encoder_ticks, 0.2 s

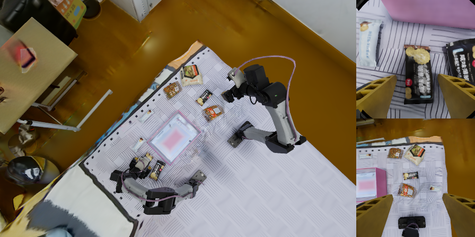R joints -14 76 98 -83 -6 -10, 273 -280 321, 49 -2 -87, -3 -100 1, 94. L joints 34 119 81 -62 24 115, 319 365 32, 9 -43 -90, -98 -19 -1, 79. Camera 281 84 1085, 9 -8 -99, -70 -71 0
1893,2916,3162,1107,1985,1929,94,2434,3404,2974,1338,2319,3358,79

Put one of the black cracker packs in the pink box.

1893,2916,3162,1107,1985,1929,94,2434,3417,2956,1363,2315,3358,78
